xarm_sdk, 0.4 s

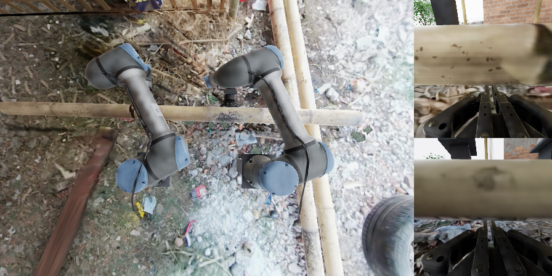R 324 -145 85, -100 3 4, 3 100 -4, 9. L 356 436 61, -99 2 -16, 2 100 -5, 9. Camera 88 -20 1159, 9 2 -100, 1 -100 -2
right.set_servo_cartesian([323.8, -144.7, 84.9, -44.2, -86.7, 42.4])
right.set_gripper_position(84)
left.set_servo_cartesian([355.6, 435.9, 61.1, -162.5, -80.4, 161.4])
left.set_gripper_position(82)

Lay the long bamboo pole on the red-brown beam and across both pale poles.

right.set_servo_cartesian([321.5, -143.1, 86.7, -44.8, -86.8, 43.1])
right.set_gripper_position(81)
left.set_servo_cartesian([352.5, 437.9, 62.3, -163.6, -80.3, 162.5])
left.set_gripper_position(88)
